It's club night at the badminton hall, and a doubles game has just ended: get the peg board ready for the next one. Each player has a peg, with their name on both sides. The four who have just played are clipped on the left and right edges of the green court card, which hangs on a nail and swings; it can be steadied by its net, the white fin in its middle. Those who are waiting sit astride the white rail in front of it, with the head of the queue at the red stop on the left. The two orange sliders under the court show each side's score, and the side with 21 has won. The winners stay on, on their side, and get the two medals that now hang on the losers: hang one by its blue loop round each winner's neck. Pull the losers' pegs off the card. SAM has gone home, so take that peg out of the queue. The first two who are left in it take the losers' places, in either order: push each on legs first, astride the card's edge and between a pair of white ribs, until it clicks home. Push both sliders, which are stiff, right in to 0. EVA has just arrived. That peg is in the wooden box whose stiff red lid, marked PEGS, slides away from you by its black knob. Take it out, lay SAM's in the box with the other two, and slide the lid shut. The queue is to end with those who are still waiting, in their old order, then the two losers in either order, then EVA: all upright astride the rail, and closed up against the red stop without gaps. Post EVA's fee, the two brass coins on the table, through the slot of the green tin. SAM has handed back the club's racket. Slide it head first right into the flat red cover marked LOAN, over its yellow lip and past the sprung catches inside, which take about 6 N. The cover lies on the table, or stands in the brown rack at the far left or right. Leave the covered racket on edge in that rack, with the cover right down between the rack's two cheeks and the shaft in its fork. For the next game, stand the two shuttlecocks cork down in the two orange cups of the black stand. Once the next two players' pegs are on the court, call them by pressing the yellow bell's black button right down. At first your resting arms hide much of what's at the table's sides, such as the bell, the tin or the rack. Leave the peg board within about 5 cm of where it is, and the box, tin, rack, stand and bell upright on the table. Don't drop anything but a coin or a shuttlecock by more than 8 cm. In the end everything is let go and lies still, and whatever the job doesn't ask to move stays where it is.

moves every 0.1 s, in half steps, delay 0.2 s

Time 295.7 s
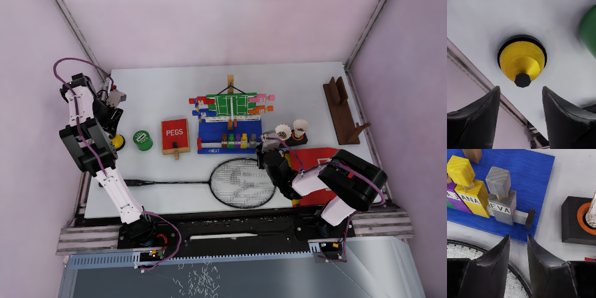C562 R529733372474534591596500527000 L383727388508598515590499456015

R500504498 L500502498500500500488
R502504500
R502504500
R502504500
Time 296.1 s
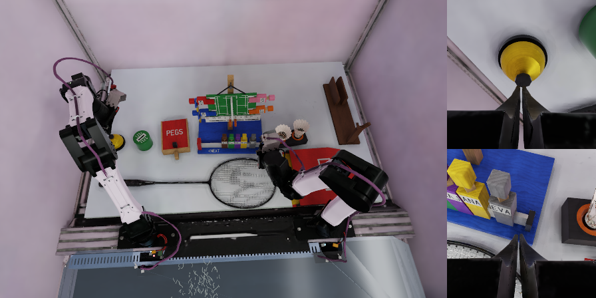C562 R529733372474534591596500527000 L383727388508598516590499456000

R499506506500500498500
R497506516502502496500
R492510523
R487508531502500498500
R484498542 L502508496498500500500
R484492548507502505500 L501514494496500498500
R469490537505502508500 L501524494494500497500
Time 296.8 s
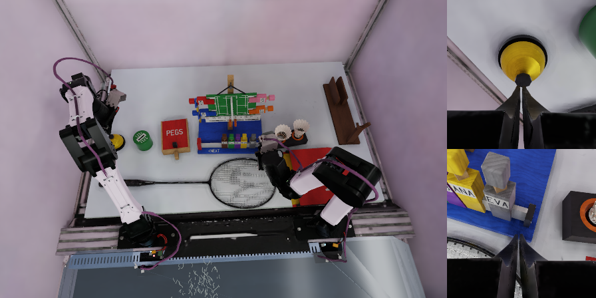C562 R530738373476537590596495527000 L383727388508598516590499456000

R456490524505500506500 L499532494492500497500
R445488517505500506500 L502540496489500495500
R445492513 L502550496487500495500
R444494507 L502546496489500495500
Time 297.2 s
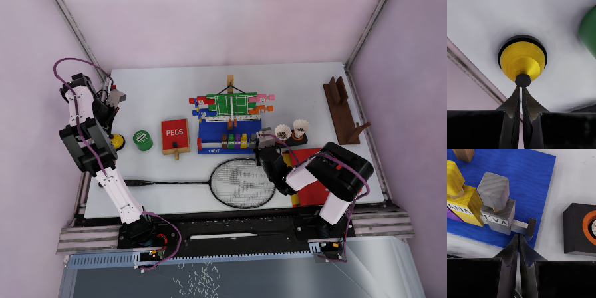C562 R526737377476535590596496527000 L383728388509599514590498456000

R447496509501504506500 L502532498492500497500
R447496509501504506500 L500520498
R445494509501504506500 L500520498
R442494507501504508500 L500520498
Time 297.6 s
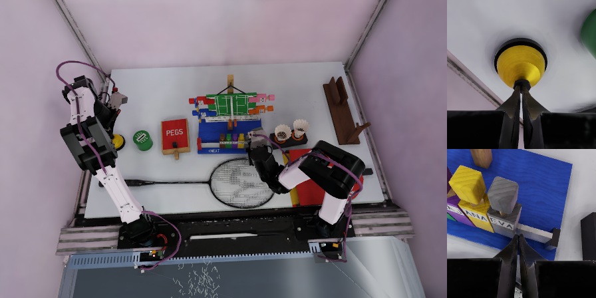C562 R520738377476535590596494527000 L383731387510599512590497456000

R442492507501504508500 L500520498
R442492507501504508500 L502520498
R442494507501504508500 L500516498
R442492507501504508500 L500514498
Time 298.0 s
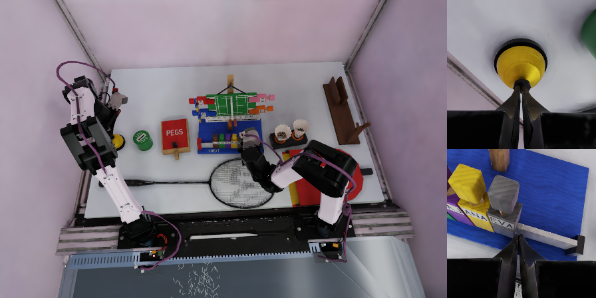C562 R514738377476536590596494528000 L383731387510599512590496456000

R442492507501504508500 L500512498
R438490508501502510500 L500512498
R436490508501502510500 L500512498
R451490509501502510500 L500512498
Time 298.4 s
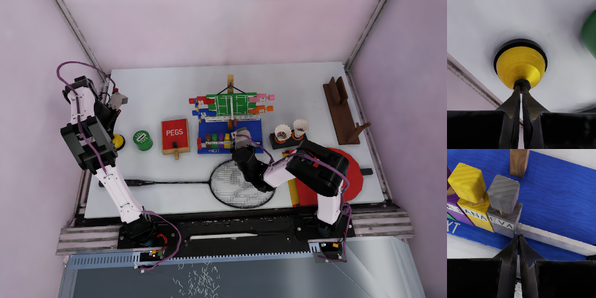C562 R507738377476536590596494528000 L383731387510599511590496456000

R467490509501504510500 L502512498
R492488505501504510500 L502512498
R504486502501502510500 L502512498
R510486501501502510500 L500512498
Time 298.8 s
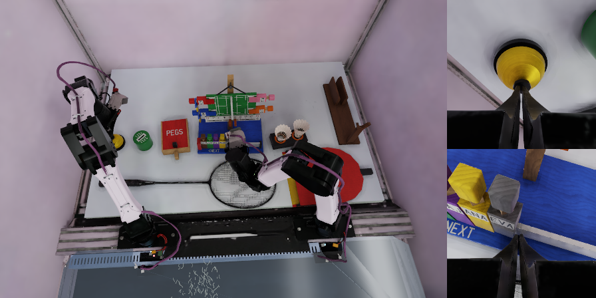C562 R504738377476536590596493528000 L383731387510599511590496456000

R511484491501502510500 L500512498
R506482483501500510500 L500512498
R503480484501500510500 L500512498
R501478484501502510500 L500512498
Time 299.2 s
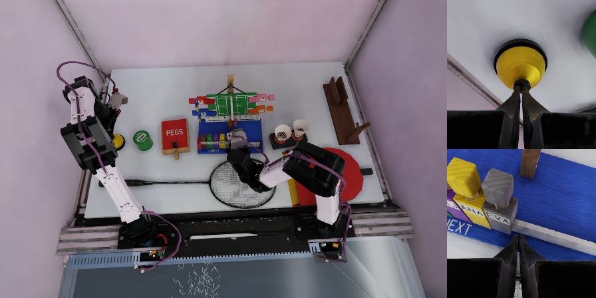C562 R506738376477536590596494528000 L383731387510599511590496456000

R499476484501502510500 L500512498
R496478480501502510500 L502512498
R500482480501502506500 L502512498
R503488486501502506500 L500512498
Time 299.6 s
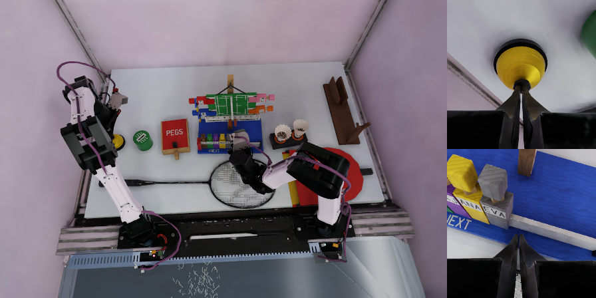C562 R506736374475535590596496528000 L383731387510599511590496456000

R503492492 L500512498
R504492496500504504500 L500512498
R500490498501504506500 L502512498
R500490498501504506500 L500512498
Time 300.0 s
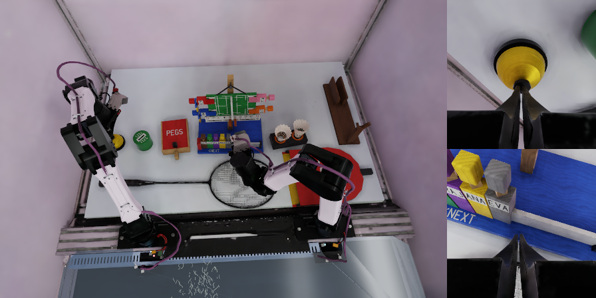C562 R506736373474535590596495529000 L383731387510599511590496456000

R500490498501504506500 L500512498
R500490498500504504500 L500512498
R500492498 L502512498
L502512498
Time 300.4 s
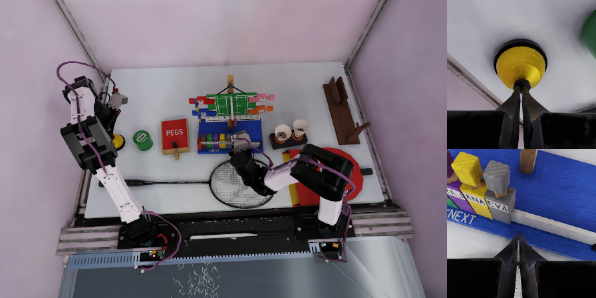C562 R506735373475534590596497528000 L383731387510599511590496456000

L500512498
L500512498
L500512498
L500512498
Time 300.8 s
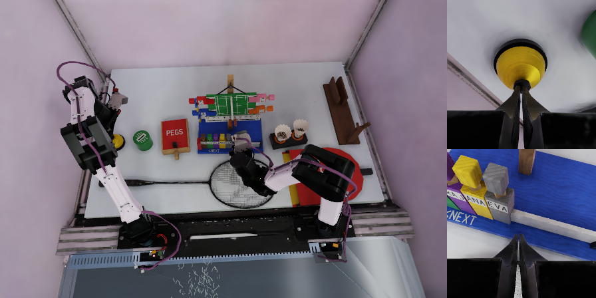C562 R507735372476535591596497527000 L383731387510599511590496456000

L500512498
L500512498
L502512498
L502512498
L502512498
R519506488491492491540 L502520496496500498500
R540514476480484480540 L502528496494500497500
R565514464472478475534 L502528496494500497500
R584520454465474469500 L502528496494500497500
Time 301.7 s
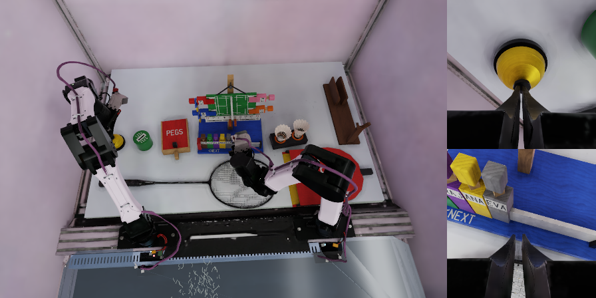C562 R508733371474538589595496530039 L383731387510599511590496456000

R581532460467478469500 L502528496
R582534456465474467500 L505510491494500497500
R584536452463472465500 L507490485492500497500
R592532449463470465500 L508478483492500497500
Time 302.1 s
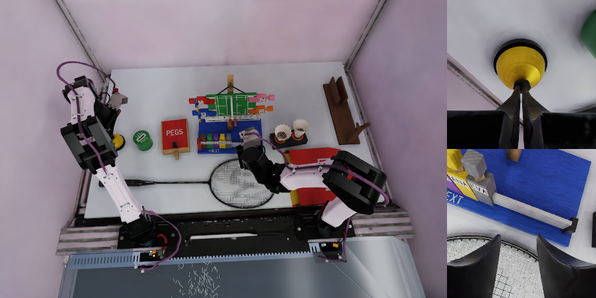C562 R518730367471549582592492538040 L383731387511599510590495456000

R596522451465470467500 L507462489496500498500
R596522447465466467500 L506448495500502500500
R599526445463464467500 L504440502504502502500
R574534451467470473500 L504450500
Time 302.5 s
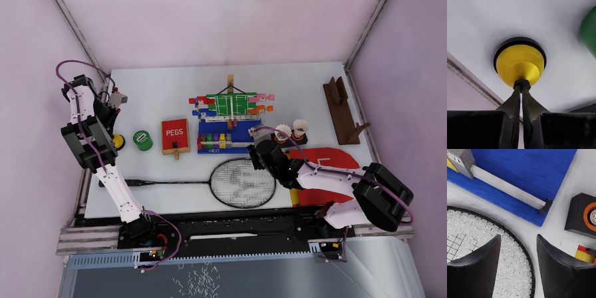C562 R531726364469560574588488547040 L383728388511599509590494456000

R574536453465470473500 L520456494508510499500
R574534455465468473500 L535462487512518495500
R589522460466468475500 L551460483517528492500
R567506470474472482500 L549454489519526492500
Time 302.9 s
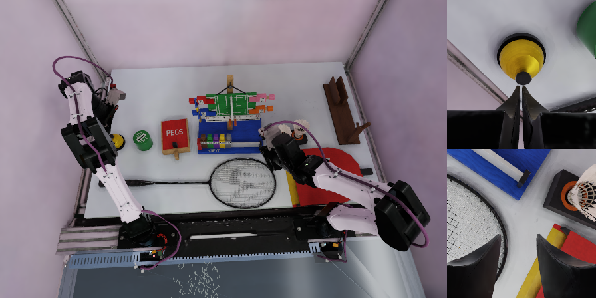C562 R544729359471573562582485555040 L384728386512599508588493454000

R560500472477470486500 L557444491527528491500
R560504474474468484500 L565448488529530489500
R578508475470468483500 L578460473525534488500
R564506478475472486500 L567462482523530488500
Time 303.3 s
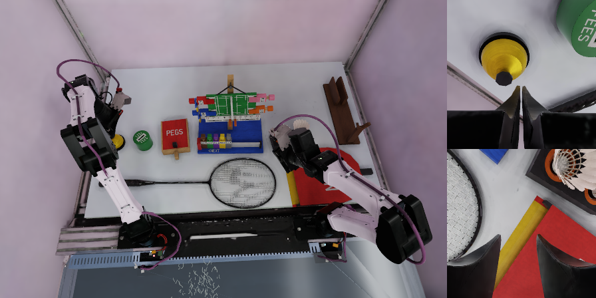C562 R554728357473579555577483562040 L390727383517598510584491446000

R560506476475470486500 L567464486525530488500
R562510472473468486500 L569470482525530488500
R576510475470470485500 L577474469523532486500
R562510478473474488500 L568468478523528488500
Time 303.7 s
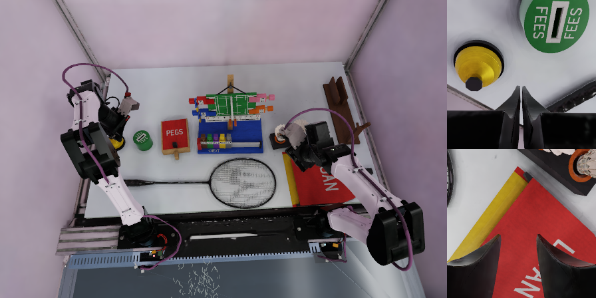C562 R567727356478586546571482568040 L398727377523597511576489436000

R558508477473470490500 L569466482525530486500
R560508474471468493500 L572472477525530486500
R576506475469470491500 L581478466523534484500
R552506479474476496500 L568476476521528486500
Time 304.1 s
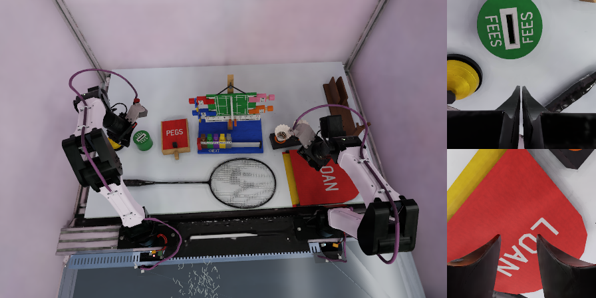C562 R579726355483592535565483574040 L407726372529595512567488427000

R550508475473474494500 L568472478523528484500
R554508473473474492500 L570476475525528484500
R574506473471476489500 L583482462522532482500
R588504476471480487500 L590480457522536480500
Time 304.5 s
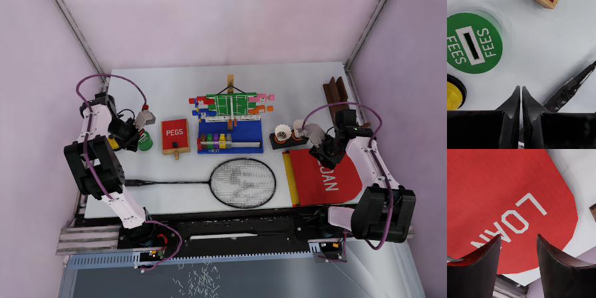C562 R590726354487596525558487581040 L415727367535593511557488419000

R590504478468478485500 L593478461524536478500
R588504478470478485500 L589480462524534478500
R582512476469480489500 L592484457524536478500
R576518473469486493500 L596484455524538476500
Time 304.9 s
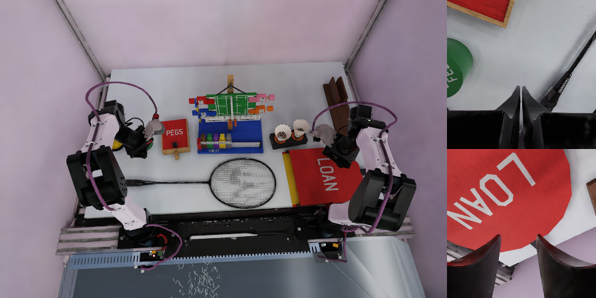C562 R604725353496599515552489585040 L426727360543590509543489411000

R562522472472490497500 L589484462522534478500
R538542476478492500500 L591484459522534476500
R514558481484492503500 L592486457522534476500
R501564484489494507500 L586488458520532476500
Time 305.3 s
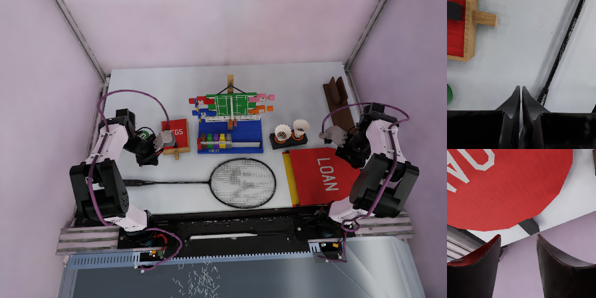C562 R616727351502600505549494587040 L437728353550586507528491404000

R496558482489496507500 L586490458520532476500
R497542484491498509500 L579492463520530478500
R497526486493498507500 L575496463518528480500
R495524484493498509500 L560492472516522482500
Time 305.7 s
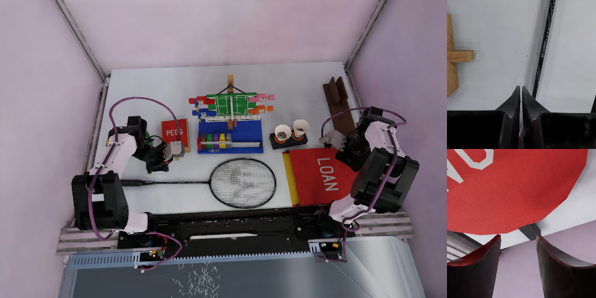C562 R616732351503600504547495588040 L449729345556582502511495401000

R492524481491498509500 L543500484515514485500
R492524481491498509500 L529506489511508485500
R490522481491500509500 L523512490507506487500
R491516487493500509500 L521510490507506487500
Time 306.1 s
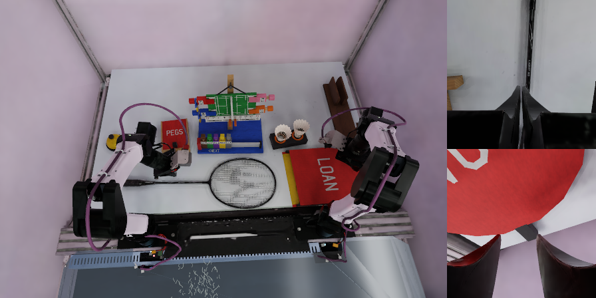C562 R617733351503600503546496589040 L453731343558581501505498400000

R491508495497500506500 L522508494507506487500
R492502497 L521508490505506487500
R494500499 L521510490503506488500
R496500498 L521510490503506488500
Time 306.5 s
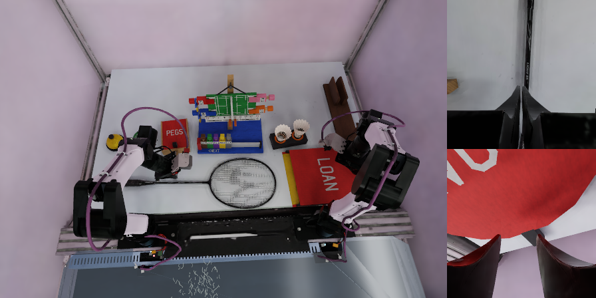C562 R616735350500600500546500589040 L453734342559581502504499400000

R496498498 L521506490503506488500
L521500490503506488500
L521494492505506487500
L521492492503506488500
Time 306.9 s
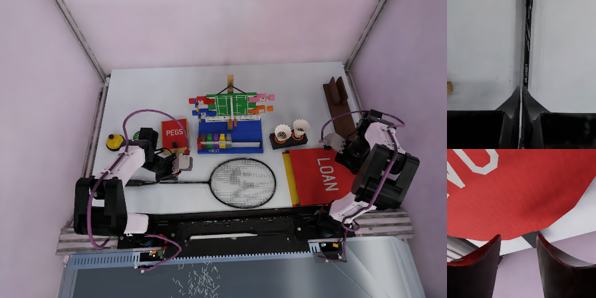C562 R616735350499600501546500589040 L453736342559581501504498400000

L521492490503506490500
L521492488503506490500
L517492490503504490500
L512492495503502492500
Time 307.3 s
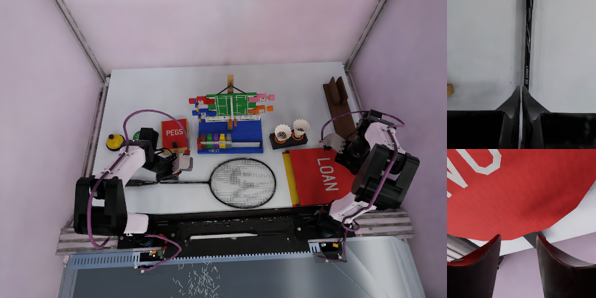C562 R616735349499600500546501589040 L455736341561580500502498400000

L506490501504500496500
L502494504
hold
hold
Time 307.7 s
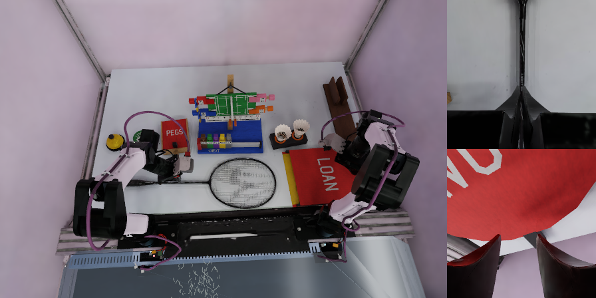C562 R616735349499600500546501589040 L456735341563578500501499400000

hold
R509516505504500498500 L498500500500500502540
R515532509 L498500500500500502540
R515532507 L498500500500500502534
R512534503 L498510504502500502500
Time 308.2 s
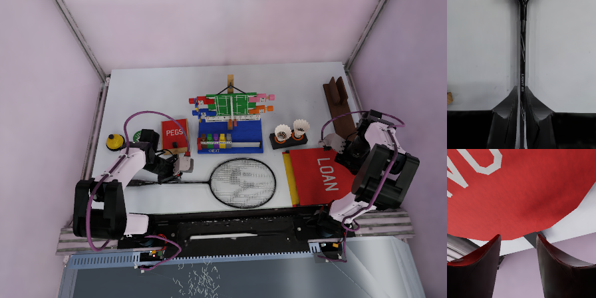C562 R616736349499600500546500589040 L456735341563578500501500400039

R508532501500498500500 L499520508504500500500
R498530498498498504500 L498528504
R494528497499498506500 L498534498
R492524497499498506500 L498530496
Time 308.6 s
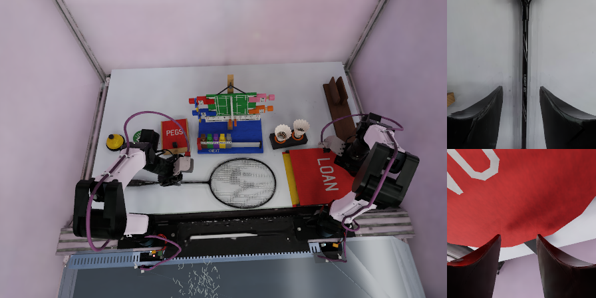C562 R616739349499600500547501588040 L456736341563577502501502400040

R491522495499498506500 L498526498
R491522495497498508500 L498524500498500502500
R489522495497498508500 L498520500
R489522495497498508500 L496524496
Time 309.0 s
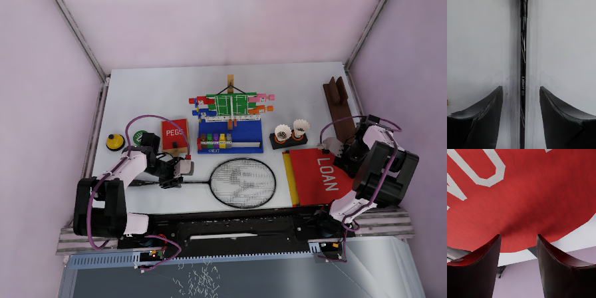C562 R615740348497600499547502588040 L456740341563577503501502400040

R489522495497498508500 L495526492494500503500
R489522495497498508500 L495524492494500503500
R489522495497498508500 L495518494
R489522495497498508500 L496512496
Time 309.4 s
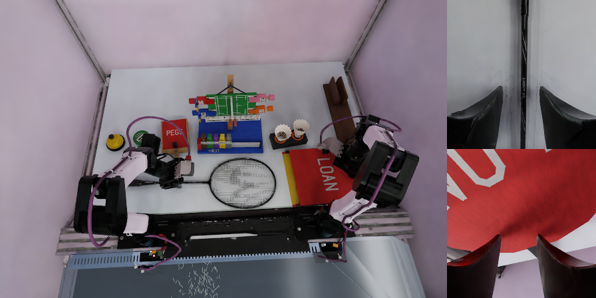C562 R615740348497600499547502588040 L456741341563577502501501400040

R489522495497498508500 L496510496
R489522495497498508500 L495510494
R489522495497498508500 L495510494
R489522495497498508500 L495510494
R489522495497498508500 L498508496
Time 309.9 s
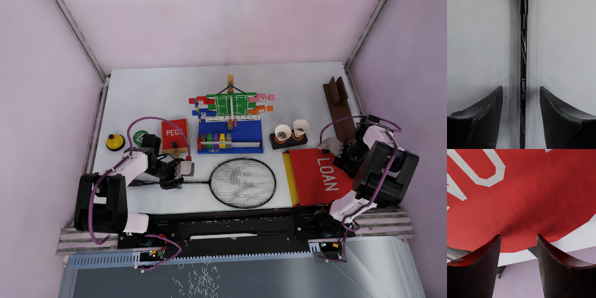C562 R615740348497600499547502588040 L456742341563577502501501400040

R489522495497498508500 L498504498
R489522495497498508500 L498502500
R489522495497498508500
R489522495497498508500
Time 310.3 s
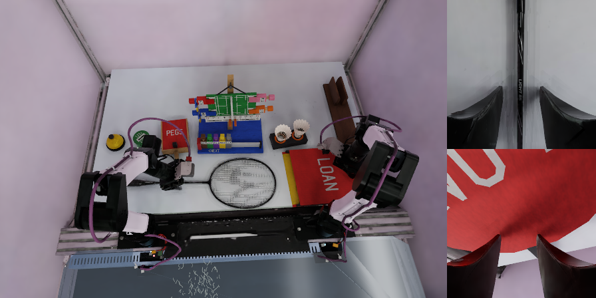C562 R615740348497600499547502588040 L456743340563577500501500400040

R489522495497498508500
R489522495497498508500
R489522495497498508500
R489522495497498508500
R489522495497498508500
R489522495497498508500
R489522495497498508500
R489526495497498508500 L498502500500500500460
R489530495497498508500 L498502500500500500460
R489530495497498508500 L498502502500500502472
R489530495497498508500 L496502504502500502495
R489530495497498508500 L496502504502500502494
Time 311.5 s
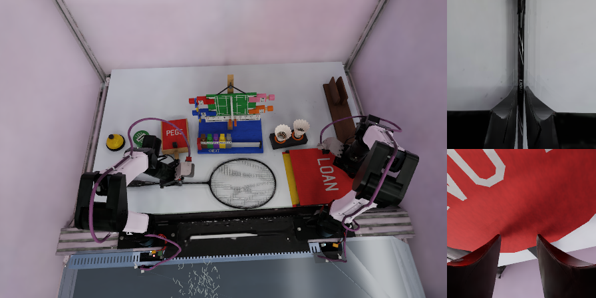C562 R615740348497600499547502588040 L456743340563577500501499400007

R489530495497498508500 L496502504502500502494
R489530495497498508500 L498488502
R489530495497498508500 L498472502
R489530495497498508500 L506464497498492502494
R489530495497498508500 L516458495494484501494
R489530495497498508500 L532456499498482498494
R489530495497498508500 L544458502501480494494
R489530495497498508500 L555466505501484492494
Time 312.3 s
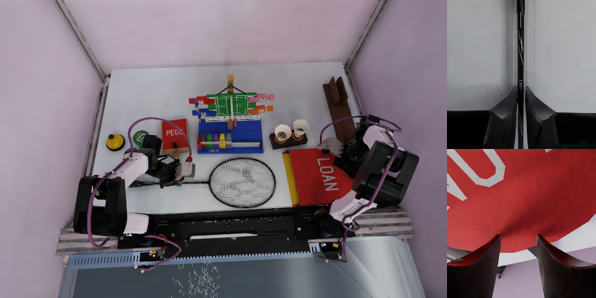C562 R615740348497600499547502588040 L457740339560580503504500400007

R489530495497498508500 L563476506499486490494
R489530495497498508500 L565482504499492490494
R489530495497498508500 L567486504499496490494
R489530495497498508500 L549496506499496492494
